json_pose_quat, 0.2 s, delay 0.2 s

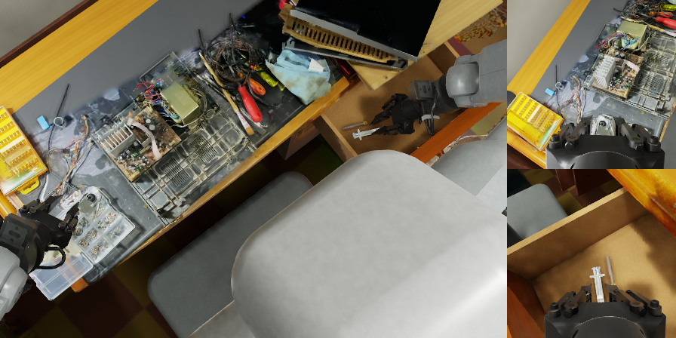R 200 -415 -116, 19 41 -89, 87 -50 -4, 22. L 399 197 202, 34 -39 -86, -87 -47 -13, 31. Camera 97 18 1266, 14 -11 -98, -61 -80 0
{"right": {"position": [0.200, -0.415, -0.116], "rotation": [0.135, -0.844, -0.483, -0.190], "gripper": 0.022}, "left": {"position": [0.399, 0.197, 0.202], "rotation": [0.077, 0.819, -0.509, 0.255], "gripper": 0.031}}

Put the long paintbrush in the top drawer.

{"right": {"position": [0.180, -0.359, -0.029], "rotation": [0.158, -0.896, -0.392, -0.139]}, "left": {"position": [0.399, 0.196, 0.202], "rotation": [0.076, 0.819, -0.509, 0.256], "gripper": 0.032}}
